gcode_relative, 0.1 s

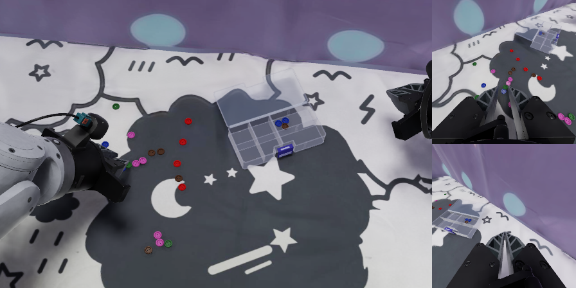R 618 -275 73, 62 48 -62, 62 -79 0, 0. L 509 111 25, 51 -35 -78, -57 -82 0, 18. Camera 89 -54 842, 49 3 -87, 6 -100 0

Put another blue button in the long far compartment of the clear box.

T2 G91 G1 X0.0 Y1.1 Z-0.2 A0.2 B-0.1 C0.0 S19.2
